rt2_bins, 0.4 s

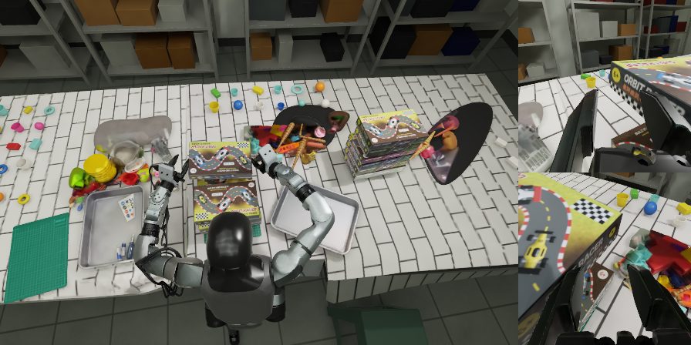R 436 -63 159, 71 58 -39, 63 -77 1, 39. L 415 213 187, 92 -39 7, -39 -92 -7, 39. Camera -146 -48 1065, 49 -2 -87, -3 -100 1

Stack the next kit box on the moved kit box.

0 135 129 82 128 136 129 126 135 126 81 128 136 129 128
